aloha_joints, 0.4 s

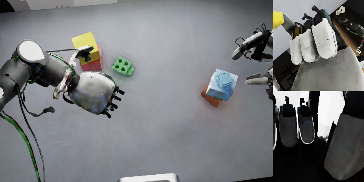R joints -86 -61 102 0 89 40, 409 -270 184, -30 92 25, -95 -31 0, 49, tips 39 112 70, 42 37 77, 26 76 4, 40 74 -8, 53 73 -26. L joints 20 -78 96 110 -85 19, 401 101 84, -23 14 -96, -53 -85 0, 29, tips 37 -100 70, 36 -45 73, 20 -73 12, 33 -72 -2, 47 -71 -15. Camera 162 22 974, 26 -3 -96, -11 -99 0
[0.350, -1.358, 1.677, 1.923, -1.487, 0.337, 0.30, 0.037, -0.100, 0.070, 0.036, -0.045, 0.073, 0.020, -0.073, 0.012, 0.033, -0.072, -0.002, 0.047, -0.071, -0.015, -1.499, -1.059, 1.787, 0.007, 1.549, 0.703, 0.52, 0.039, 0.112, 0.070, 0.042, 0.037, 0.077, 0.026, 0.076, 0.004, 0.040, 0.074, -0.008, 0.053, 0.073, -0.026]

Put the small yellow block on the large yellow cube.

[0.206, -1.305, 1.683, 1.927, -1.402, 0.159, 0.00, 0.037, -0.100, 0.070, 0.036, -0.045, 0.073, 0.020, -0.073, 0.012, 0.033, -0.072, -0.002, 0.047, -0.071, -0.015, -1.499, -1.060, 1.787, 0.007, 1.549, 0.703, 0.58, 0.039, 0.111, 0.070, 0.042, 0.037, 0.076, 0.026, 0.076, 0.004, 0.040, 0.074, -0.008, 0.053, 0.073, -0.026]
